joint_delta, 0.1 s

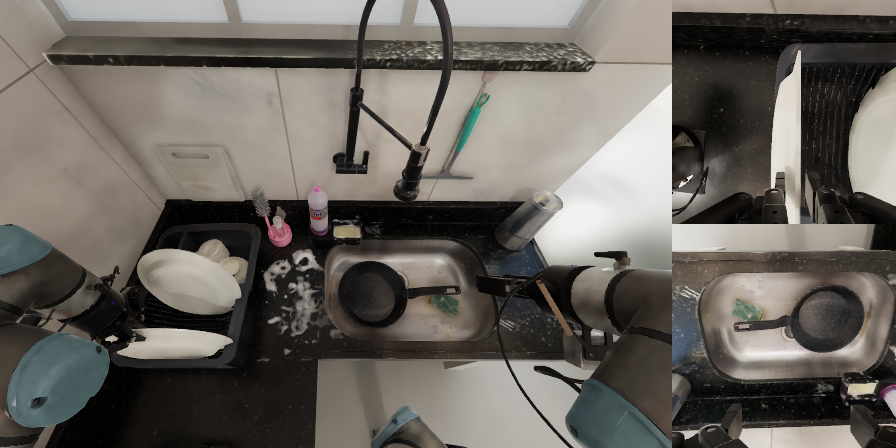R joints 45 -127 111 -94 -70 -41, 373 -361 415, 47 2 -88, 1 100 3, 88. L joints 79 -115 114 -83 -92 76, 305 375 283, -10 -1 -99, 99 6 -10, 20. Camera 190 -42 866, 57 -1 -82, 0 -100 1

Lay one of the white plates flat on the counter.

L500500500500500500480
